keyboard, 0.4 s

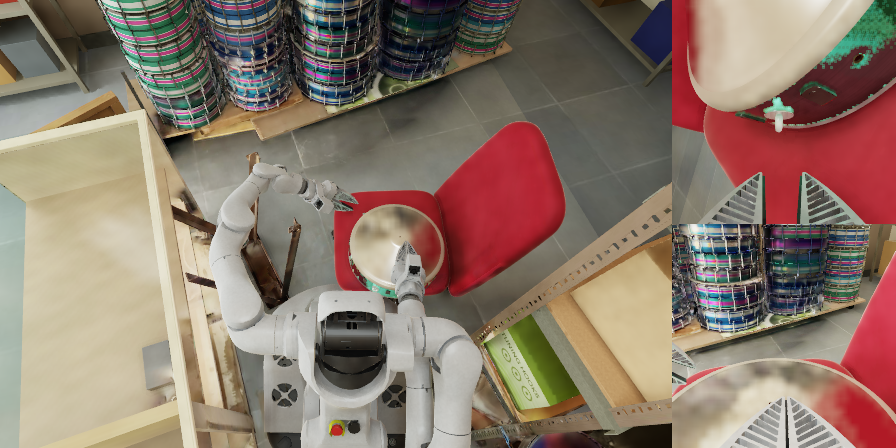R 257 1175 548, 10 42 90, 99 -1 -11, 0. L 90 1307 783, 76 64 10, -55 72 -43, 26. Camera 1817, 2 88 47, 100 -2 0

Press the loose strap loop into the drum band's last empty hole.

L> r1 s1 z2
